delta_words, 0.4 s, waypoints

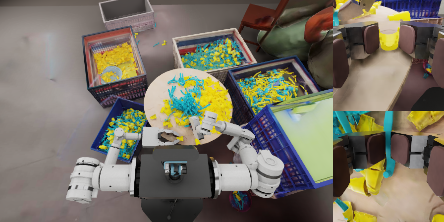R 184 1338 565, -6 88 47, 25 47 -85, 13. L 80 1335 447, 99 17 2, 2 0 -100, 28. Camera 1354, -1 89 46, 100 1 0

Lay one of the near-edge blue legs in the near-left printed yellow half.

R right 2 up 5 near 2 close 1 L right 0 tipaway 0
